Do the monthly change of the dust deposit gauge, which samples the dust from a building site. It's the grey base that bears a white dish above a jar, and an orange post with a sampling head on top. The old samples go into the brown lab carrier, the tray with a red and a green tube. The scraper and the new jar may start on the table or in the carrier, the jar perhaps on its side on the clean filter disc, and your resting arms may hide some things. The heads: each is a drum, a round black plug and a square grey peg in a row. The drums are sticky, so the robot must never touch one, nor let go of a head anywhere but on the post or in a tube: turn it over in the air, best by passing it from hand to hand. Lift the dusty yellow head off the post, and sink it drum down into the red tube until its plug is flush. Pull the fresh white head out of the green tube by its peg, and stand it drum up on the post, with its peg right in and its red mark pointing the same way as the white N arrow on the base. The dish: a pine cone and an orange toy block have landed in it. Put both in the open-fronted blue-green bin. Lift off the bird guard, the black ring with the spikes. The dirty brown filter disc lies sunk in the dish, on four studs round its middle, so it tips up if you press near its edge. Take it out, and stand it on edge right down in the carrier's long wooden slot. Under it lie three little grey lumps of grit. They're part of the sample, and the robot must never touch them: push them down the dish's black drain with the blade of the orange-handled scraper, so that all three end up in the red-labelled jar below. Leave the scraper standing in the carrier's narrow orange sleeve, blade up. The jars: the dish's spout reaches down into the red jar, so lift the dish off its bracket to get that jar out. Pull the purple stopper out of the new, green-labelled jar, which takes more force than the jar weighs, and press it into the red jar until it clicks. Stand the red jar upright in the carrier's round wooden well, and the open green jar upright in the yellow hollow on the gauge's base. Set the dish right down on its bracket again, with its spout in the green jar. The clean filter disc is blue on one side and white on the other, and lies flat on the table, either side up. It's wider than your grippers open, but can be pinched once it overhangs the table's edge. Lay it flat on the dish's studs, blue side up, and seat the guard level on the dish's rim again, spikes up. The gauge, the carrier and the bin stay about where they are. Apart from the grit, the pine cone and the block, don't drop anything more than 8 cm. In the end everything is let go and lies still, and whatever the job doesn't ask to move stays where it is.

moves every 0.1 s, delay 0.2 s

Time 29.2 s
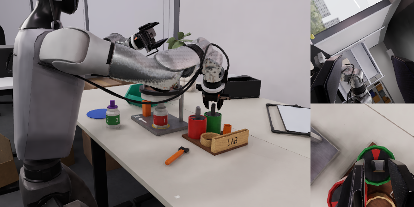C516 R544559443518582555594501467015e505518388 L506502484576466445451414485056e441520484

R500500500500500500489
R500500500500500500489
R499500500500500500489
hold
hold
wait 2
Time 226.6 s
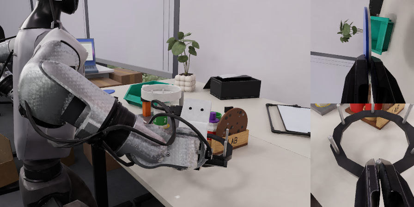C516 R522558377526543586595501470005e469516333 L445555476578493562515599492005e377526449

R496483520505490499496 L524478507499504493496
R497484521504490500496 L525480504500506494496
R498482524505489501496 L530480502500509494496
R498477530506486501496 L538476500500512493496
R497484521504490501496 L527482500499508494496
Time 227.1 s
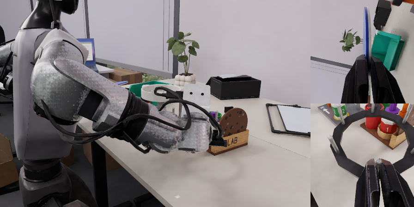C516 R521550389509536593599503489005e474515335 L460547478585488551522597487005e381530456

R497482522503490501496 L526484497500509497496
R498478527502489501496 L528485494501511498496
R499471534503486501495 L535481491502515497496
R498471533500488501496 L531484489502515499496
R498471530497490500496 L528487488502515501496e515505514
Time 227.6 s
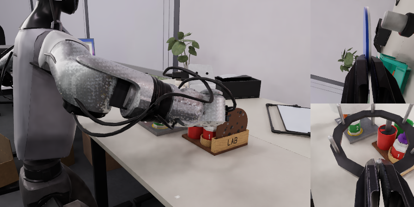C516 R520542400494534594600504505005e481513338 L472542476592486538521596484005e387533462

R498471529495491499496 L526489488503514502496e514505512
R499480520497495499496 L518489492502509500496
R499480517494497498496 L516489492503509501496
R501475517490498495496 L517489491504511502496
R502466523489497493496 L520486488505513502496
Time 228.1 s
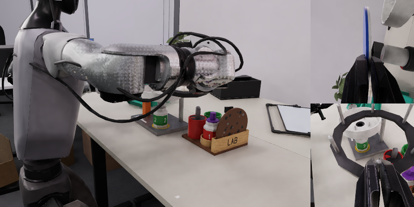C516 R520532410483540590598505516005e489509343 L482541471598492520512598483005e394535469

R501482513491499496496 L521488486505515505496
R500498503495500500496 L521489483506517507496
R500503499 L520490481507518509496
R501496501 L517491483506517509496
R501494502502499497496 L511493489504511506496
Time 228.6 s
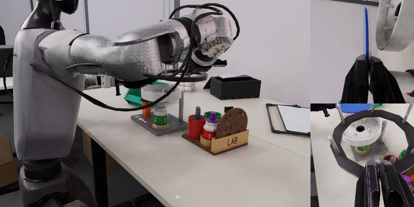C516 R520525416482550585598503519005e493506347 L492538463600505492495600492005e401532476

R501493502502499497496 L509493491503510506496
R501494502502499497496 L508492492504510506496
R501495502501499497496 L509490492504510505496
R501497501 L506492495502507502496
L506491495502506502496
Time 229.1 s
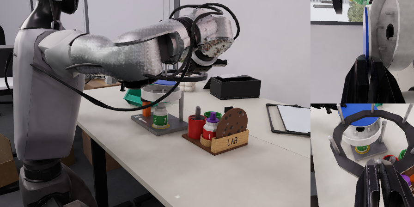C516 R520524416483550585598501519005e493506347 L495538459596518478481598499005e406528480

L506491496503507503496
L507489495504508503496
L507491495503508504496
L506490496502505501496
L504490499
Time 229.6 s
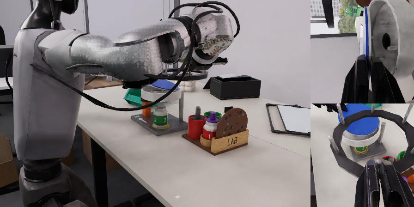C516 R520523416483550585598500520005e493506347 L496538456591528469473596506005e410526483

L503490501
L503488501500500496496
L504488502500500496496
L504488502500500496496
L503489502500500496496
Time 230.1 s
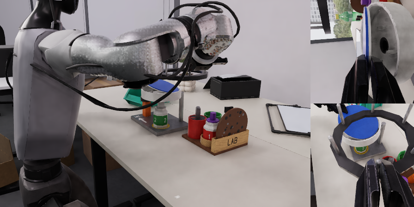C516 R520523416483550585598500520005e493506347 L497539455589530467470595507005e411525483

L502492502
L501495501
L501498501
hold
hold
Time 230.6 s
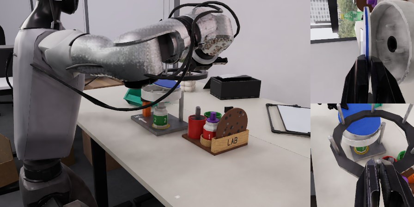C516 R520523416483550585598500520005e493506347 L497536456590527467473596507005e412525483

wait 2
L499501498501500500496
L498502497502500500496
L498502497
L498503498
L499506499
L499509499
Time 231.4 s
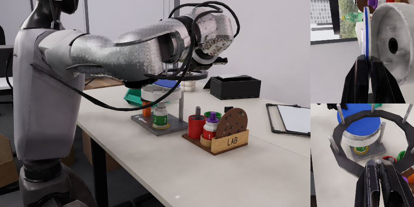C516 R520523416483550585598500520005e493506347 L497536455590527466474596508005e412525483

L499511499
L499510500
L499509499
L500510499
L500512498
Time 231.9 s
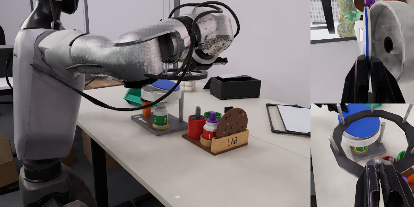C516 R520523416483550585598500520005e493506347 L497538455591527467474596509005e411526483

L499510499
L499508499
L499504499
L499503499
L499503499
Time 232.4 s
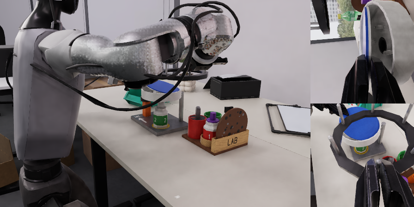C516 R520523416483550585598500520005e493506347 L497541455590527467474596509005e411527483

L499503499
L500502499
hold
hold
hold
hold
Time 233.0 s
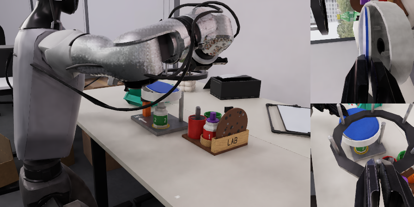C516 R520523416483550585598500520005e493506347 L497541455590528467474596509005e411527482

L500500500500500500514
L500500500500500500506
hold
hold
hold
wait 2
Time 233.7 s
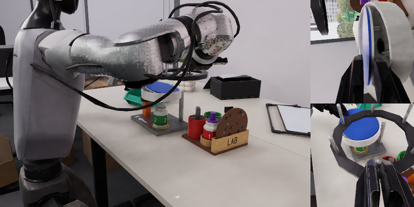C516 R520523416483550585598500520005e493506348 L497541455590528467474596509011e411527482

L495501502
L490501503
R493506512 L487500504
R487511525501499501496 L488499503
R482514530 L490499502
R481515531 L490498503
R482515530 L489498503
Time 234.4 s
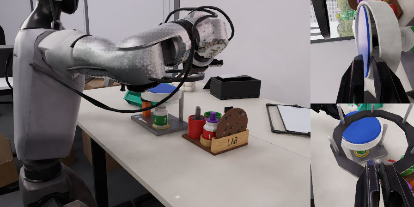C516 R517526423482548586598500520005e495508349 L493542457591528468474596510010e407524482

R482514529 L490497503
R488510518 L494497501
R490509514499499501496 L491492502
R492508513 L486491503
R490507515 L485489504
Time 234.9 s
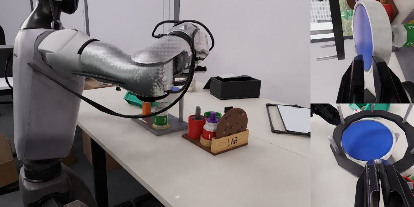C516 R512531433482549585598501520005e498513354 L489542459591528468474596510010e403518482

R493507512 L489486503
R494505510 L492487502
R495504508 L494489502
R495504507 L495489501
R494504507 L495490502
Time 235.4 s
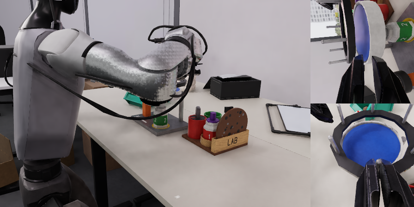C516 R509533438481549585598502521005e500516357 L483540461590529468473596509010e399510480

R494503507 L494491502
R495502506 L496491502
R496501504 L498494502
R497500502 L500497501
R498499501
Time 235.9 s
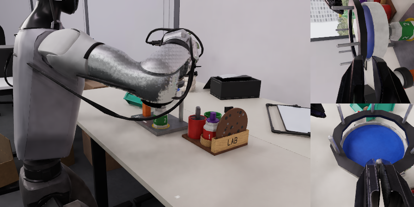C516 R508535440481549585598502521005e501517359 L480536461591527468475596510010e396509479

R498499501
R498499501
R498499501
R498499501
hold
hold
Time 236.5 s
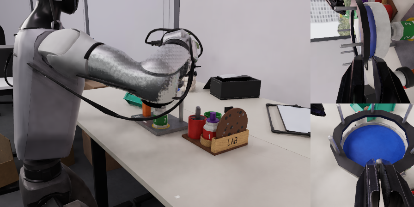C516 R507535441481549585598501521005e501517359 L480536461591527468475596509010e396509479

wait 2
R500501499500499499496
R500502499500500498496
R501502499
R502502499
R503504499
R502507499
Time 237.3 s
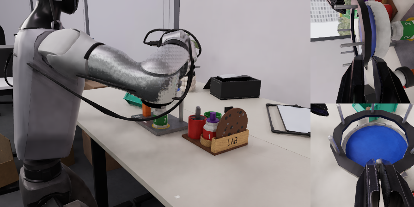C516 R507535441480549585597501522005e501517359 L480536461591527468474596509010e396509479

R502509499
R501506500
R501506500
R501507500
R501509500
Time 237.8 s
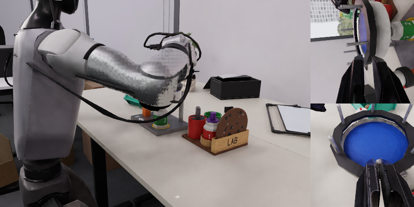C516 R507537441481549585598501522005e500518358 L480536461591527468474596509010e396509479

R502507500
R501505499
R501504499
R500500500500500500496
hold
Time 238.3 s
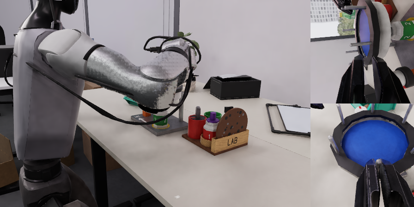C516 R507539441481548586598499522005e500519358 L480536461591527468474596509010e396509479

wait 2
R501499499
R502498498498501500496
R502498498
R501498499
hold
R501498499
R500498500
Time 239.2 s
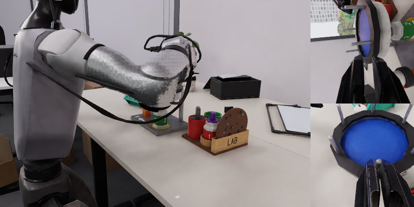C516 R507539441482550585598500521005e500518359 L480536461591527468474596509010e396509479

hold
hold
hold
R500501500
R500503500
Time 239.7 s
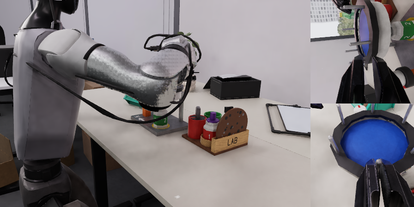C516 R507538440482550585598500521005e500518358 L480536461591527468474596509010e396509479

R500504500
R500506500
R500505500
R501505500
R501504500
R500504500
R500503500
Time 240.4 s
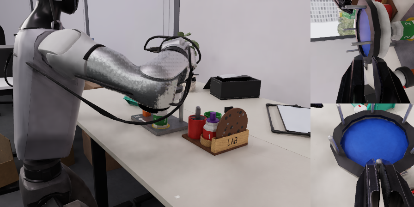C516 R507539441482549585598500521005e500519358 L480536461591527468474596509010e396509479

R500503500
R500502500
hold
hold
hold
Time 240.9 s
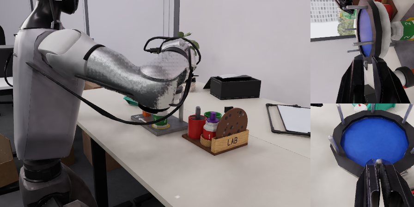C516 R507539441482549585598500521005e500519358 L480536461591527468474596509010e396509479

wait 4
R500501499500499500516
R501501499500499500516
R500500500500499500513
hold
hold
hold
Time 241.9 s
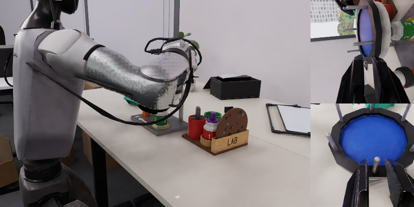C516 R508540441482550585598500521020e500518358 L480536461591527468474596509010e396509479

hold
R502489489
R505480479
R507471472
R504468473
R502478482
R500488493
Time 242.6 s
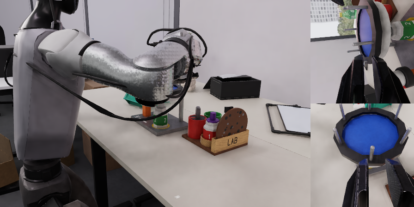C516 R510533432482551584598499521020e498514354 L480536461591527468474596509010e396509479

R500495500
R501498500
R501498500
hold
hold
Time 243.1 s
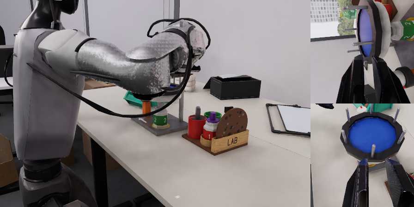C516 R510530430481550584597499522020e496511351 L480536461591527468474596509010e396509479

hold
hold
hold
hold
hold
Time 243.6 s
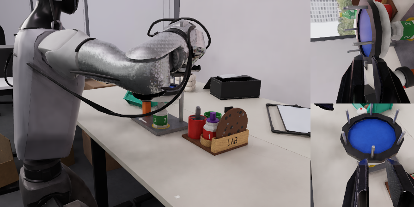C516 R510530430481550585598499522020e496511351 L480536461591527468474596509010e396509479

hold
hold
hold
hold
hold
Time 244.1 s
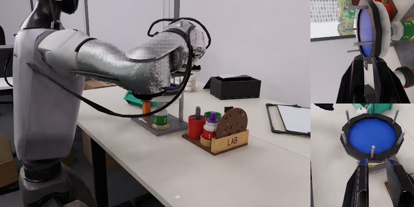C516 R510530430481550585598499522020e496511351 L480536461591527468474596509010e396509479

hold
hold
hold
hold
hold
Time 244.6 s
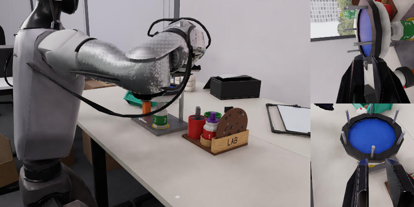C516 R510530430481550585598499522020e496511351 L480536461591527468474596509010e396509479

done
